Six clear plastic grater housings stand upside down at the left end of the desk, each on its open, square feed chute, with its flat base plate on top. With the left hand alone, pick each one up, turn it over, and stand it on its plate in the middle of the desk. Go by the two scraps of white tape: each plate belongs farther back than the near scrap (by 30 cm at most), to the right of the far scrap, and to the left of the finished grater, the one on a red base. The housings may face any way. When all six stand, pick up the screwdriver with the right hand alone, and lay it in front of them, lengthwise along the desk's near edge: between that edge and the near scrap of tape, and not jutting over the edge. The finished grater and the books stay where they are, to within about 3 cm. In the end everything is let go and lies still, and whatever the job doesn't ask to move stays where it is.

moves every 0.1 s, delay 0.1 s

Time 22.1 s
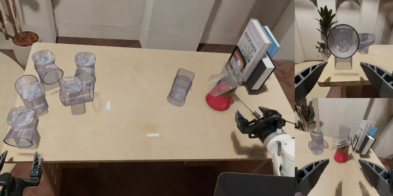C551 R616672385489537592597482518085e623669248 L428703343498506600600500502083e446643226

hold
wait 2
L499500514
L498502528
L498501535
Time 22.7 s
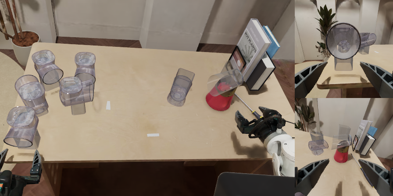C551 R616672385489537592597482518085e623669248 L428703349498506600600500502083e446644229

L498501535
L498501529
L499501524
L500502513501500500460e505509509
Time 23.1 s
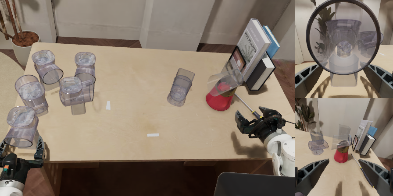C551 R616672385489537592597482518085e623669248 L427704360497506600600500503083e447649236

L501501504501500500460e505506502
L500501500500499499460
L500501500500500499460
L500501499500500500460
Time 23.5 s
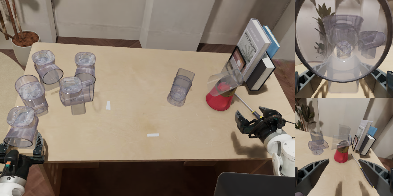C551 R616672385489537592597482518085e623669248 L428704362498505600600500502069e448651238

L500501499500500500460
L510492498
L520482497
L532470496
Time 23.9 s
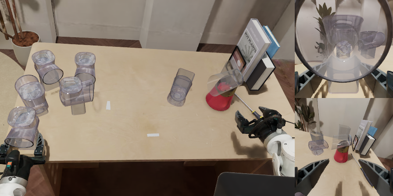C551 R616672385489537592597482518085e623669248 L431702360497506600600500503069e447649235

L536464495
L525476497
L510490499
L500498501
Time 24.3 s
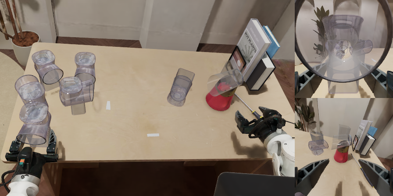C551 R616672385489537592597482518085e623669248 L440693359497506600600500503069e446644229

L500497501
L500497501
L500497501
L500498501
hold
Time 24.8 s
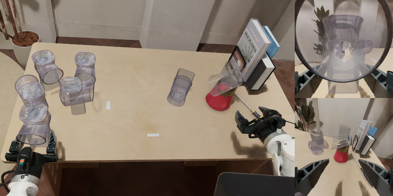C551 R616672385489537592597482518085e623669248 L440693359498505600600500502069e446644229

hold
L514498504500502508490
L528497508500504517490
L537497510500505519490
L536497510500504518490
L536497510500504517490
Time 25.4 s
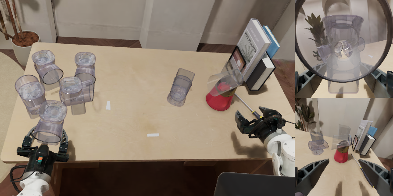C551 R616672385489537592597482518085e623669248 L452691362502505600596527497069e446646231

L536497511501505518490
L536497511501505518490
L536497510501504518490
L536496510502504518490
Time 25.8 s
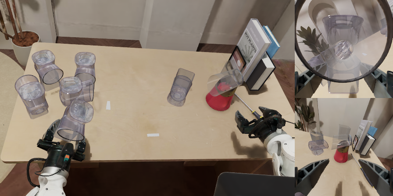C551 R616672385489537592597482518085e623669248 L466690366507504600584553492069e447649234

L536497511502505518490
L536497511502505518490
L536496511502504518490
L536496511503504518490
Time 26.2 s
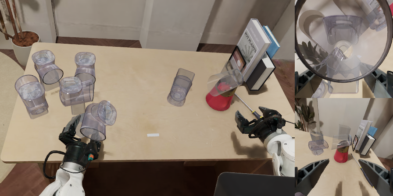C551 R616672385489537592597482518085e623669248 L480689369513504599565575489069e449652239

L536495511503504518490
L536496511503504518490
L537496511503505518490
L536497511504505518490
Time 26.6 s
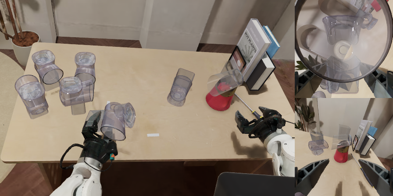C551 R616672385489537592597482518085e623669248 L494688373518503598541590490069e452655244

L535497511504504518490e510511515
L536498511504504518490e511511515
L536497511504504517490
L535497511504504518490
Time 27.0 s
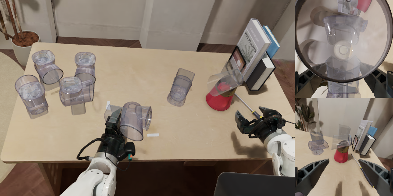C551 R616672385489537592597482518085e623669248 L508686377523502597515599495069e455659251

L535497511505504518490
L536497511505504518490
L536498511505504518490
L536497511506504518490
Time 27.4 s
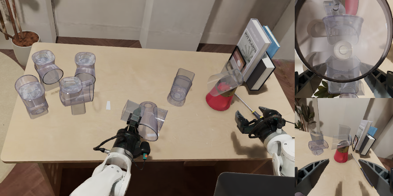C551 R616672385489537592597482518085e623669248 L522685381528501596487599503069e458661259

L536497512506504518490
L536497512506504517490
L536496512506504517490
L536497511506504518490
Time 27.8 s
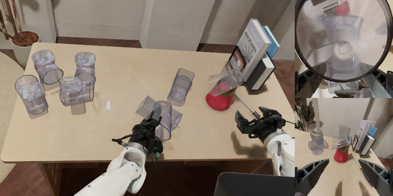C551 R616672385489537592597482518085e623669248 L536685385533501594462592513069e463662269

L536497511507504518490
L536497511508504517490
L536497511508504517490
L536497512508504518490
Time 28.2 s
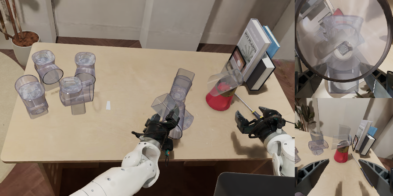C551 R616672385489537592597482518085e623669248 L550684389538499592441577525069e469662278

L536498512508504518490
L537499511508504517490
L536499511508504517490
L530499509508503517490
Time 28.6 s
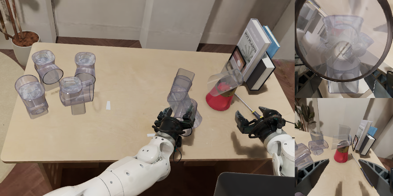C551 R616672385489537592597482518085e623669248 L564683393544498590426556537069e476661287

L523499507509503517490
L518501505509504517490
L515501504509504518490
L514501504509503517490
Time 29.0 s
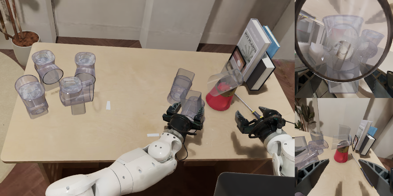C551 R616672385489537592597482518085e623669248 L571683395548498588417530547069e481659293

L514501504510503517490
L513503503510504517490
L511505503510504516490
L507504502506502510490
